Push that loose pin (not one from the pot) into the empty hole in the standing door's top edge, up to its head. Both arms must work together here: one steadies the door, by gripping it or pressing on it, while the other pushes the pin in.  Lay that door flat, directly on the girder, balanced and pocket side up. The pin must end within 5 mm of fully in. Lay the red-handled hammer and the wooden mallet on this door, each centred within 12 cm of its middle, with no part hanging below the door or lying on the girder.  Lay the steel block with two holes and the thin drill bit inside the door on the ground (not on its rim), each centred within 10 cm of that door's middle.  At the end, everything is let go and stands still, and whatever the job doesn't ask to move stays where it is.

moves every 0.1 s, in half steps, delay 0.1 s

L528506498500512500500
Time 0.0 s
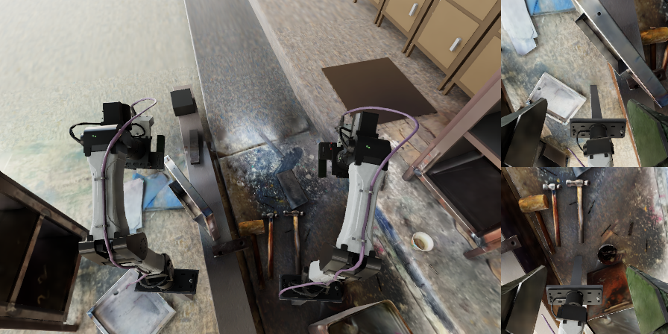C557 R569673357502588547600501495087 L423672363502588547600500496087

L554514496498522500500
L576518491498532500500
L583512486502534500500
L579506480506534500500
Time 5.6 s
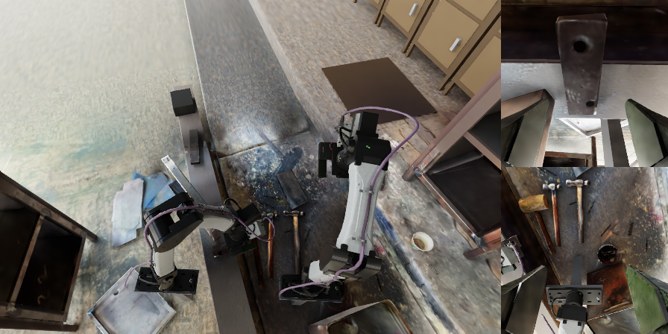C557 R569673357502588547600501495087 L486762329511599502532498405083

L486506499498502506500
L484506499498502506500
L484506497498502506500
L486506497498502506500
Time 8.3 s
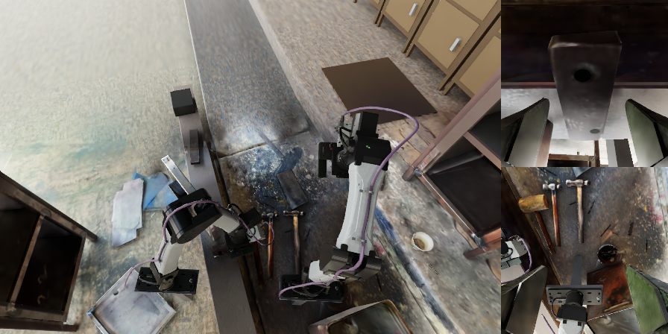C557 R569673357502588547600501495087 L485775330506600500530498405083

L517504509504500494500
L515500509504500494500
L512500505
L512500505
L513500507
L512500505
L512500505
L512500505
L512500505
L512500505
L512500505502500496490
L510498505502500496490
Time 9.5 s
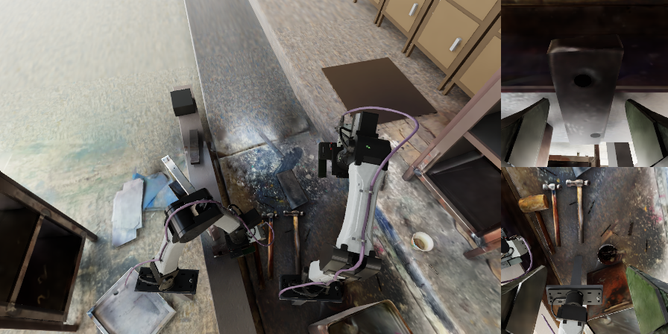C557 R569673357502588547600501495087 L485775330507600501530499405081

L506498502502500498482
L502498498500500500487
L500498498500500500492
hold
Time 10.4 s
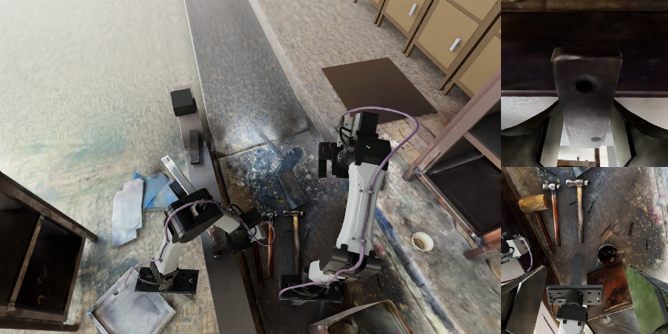C557 R569673357502588547600501495087 L487775331509600502530499405048

L498498494498500502460
L498498494498500502460
L493486492
L491472489
L491458483
L492444478
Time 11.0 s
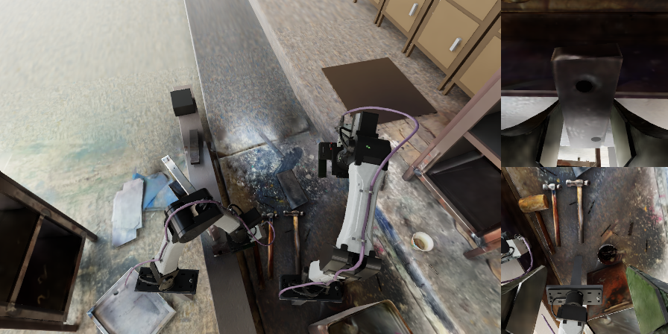C557 R569673357502588547600501495087 L487775332509600503530500405048

L496424474
L502408472
L502422478
L495444482
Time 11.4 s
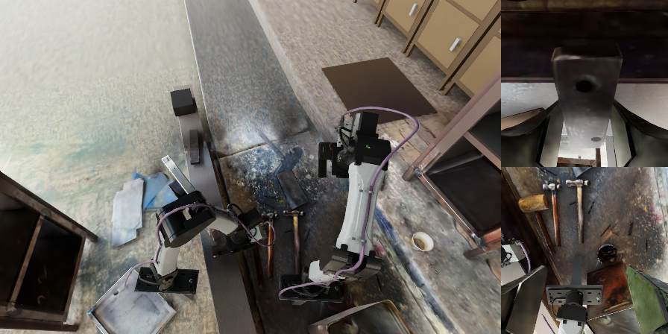C557 R569673357502588547600501495087 L488768329511599504529500404048

L491462487496496504490
L493466490496498504490
L497466492
L500466494
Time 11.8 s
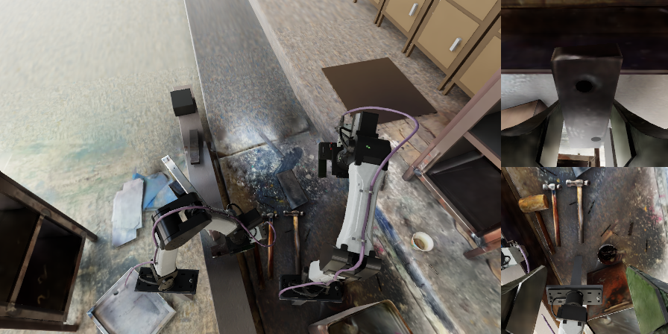C557 R569673357502588547600501495087 L486767328509600503529500404048

L502468496
L504474498
L504484500
L502494498
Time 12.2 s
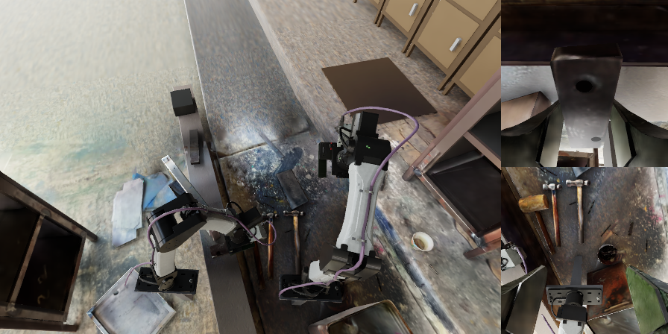C557 R569673357502588547600501495087 L487764328509600503530500405048

hold
hold
hold
hold
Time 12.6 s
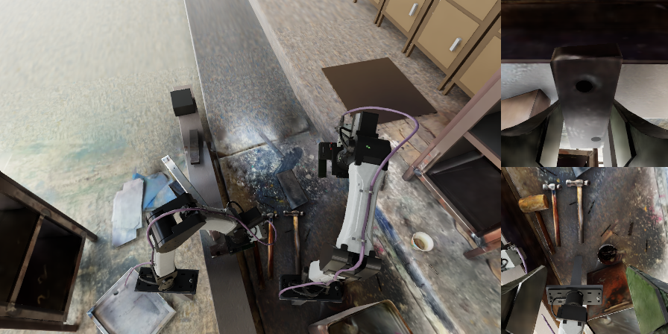C557 R569673357502588547600501495087 L486763327508600502530499405048

hold
R514512505498498498500 L505474492
R531526510498496496500 L509446481
R543538517496492494495 L508420475502500498490
R548542525497490492495 L506406475502498496490
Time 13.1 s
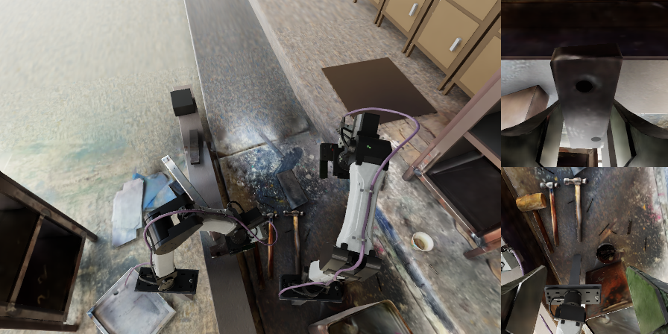C557 R573676357503589545600499495086 L488757325509600502529499404048

R550540529499486492493 L494408478502496496490
R552544530499486492500 L485414481500496496490
R556544528499484492495 L477418484500496496490
R554546530498484494500 L479416485502498494490
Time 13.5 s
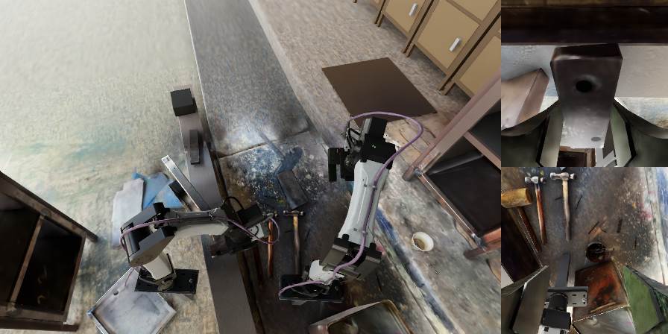C557 R580681359505590542600495497079 L488744323514599504530500405048

R552542526500484494495 L485410489503498490490
R552542524500484494500 L491406493503498486490
R539532519500486496500 L498426496503498488490
R535528520500486496500 L500428496503498488490
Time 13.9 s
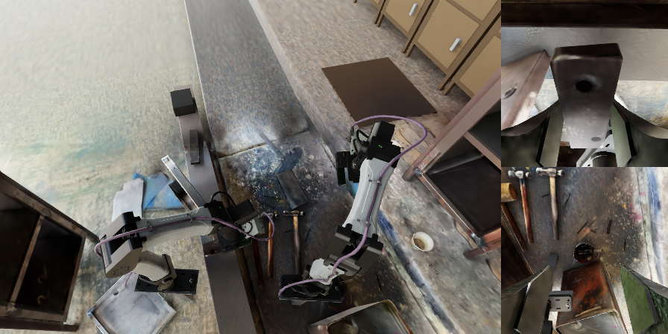C557 R589688361507591540600492502075 L485730321519598506531500405048

R535530518500486498500 L500426496503498488490
R535532514498488498500 L500418498503498486490
R541538511498488498494 L504406500505500482490
R543540511498488498494 L506404502505498480490
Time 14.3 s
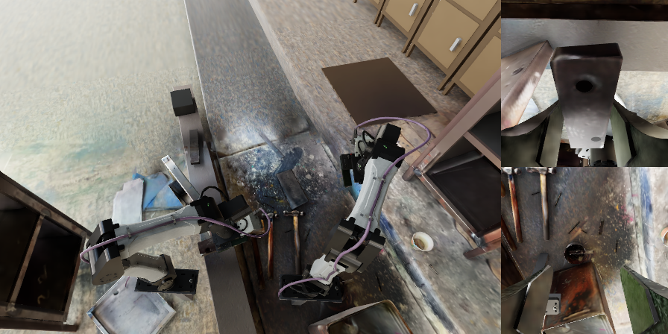C557 R594692362507592539599490506074 L482719319522597508531500405048

R539534509498488498500 L506420504505498482490
R537534511498488498500 L497426516505494484490
R535532512498488498500 L492426531505490482490
R537536509498488498500 L489422541507486481490
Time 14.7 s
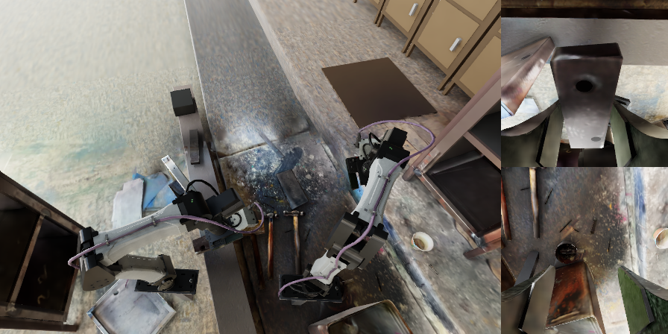C557 R601696362508593537599488509069 L480706318527596509532499405048

R544540505496488498495 L484428559511484481490
R550544502496488498495 L479440570511484481490
R538536503498490500500 L488462563509488485490
R538538503496488500500 L485476567509488487490
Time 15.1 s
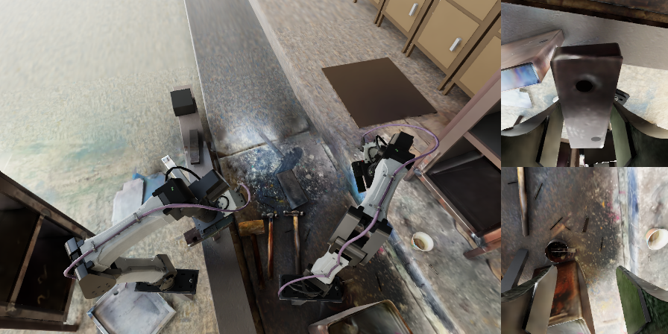C557 R609702361509594534598486512065 L472696325530594514547498412048

R542540503496488498500 L481484574509488487490
R534534504498490500500 L493484567509490487490
R540536499496490500494 L483484575513490489490
R544538495496488500494 L480484580513488487490
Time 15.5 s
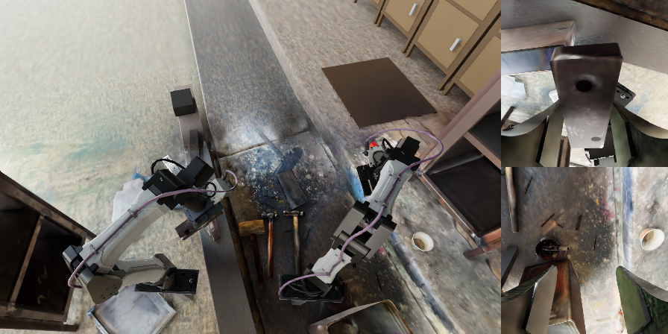C557 R614705361510594532598485515064 L466696330529595516555497416048

R534534498496490500500 L487488571513490489490
R538536497496488500500 L475490576513488491490
R542538497496488500500 L469490576513490491490
R536534495498490500500 L475490572513490491490
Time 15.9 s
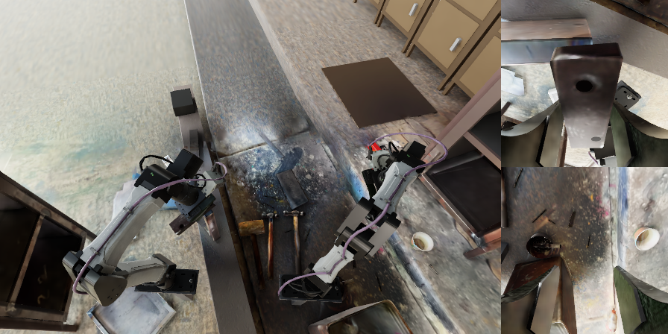C557 R620709359510595530597484519060 L460695336529594519563496422048

R542536493496490500495 L465490575514488493490
R542536493496488498495 L459492575514488493490
R534532494496490500500 L469494568514492493490
R539536491496490500500 L455494569514490495490
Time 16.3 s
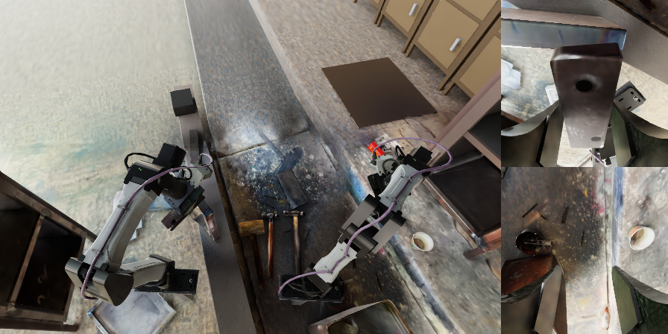C557 R626714357510595528596483522056 L451695340527594522572496430048

R545536489496490500500 L449494568514488495490
R537530491498490500500 L458494565514490495490
R541532489496490500494 L446494564516488497490
R545530489496490498494 L440492560516488495490
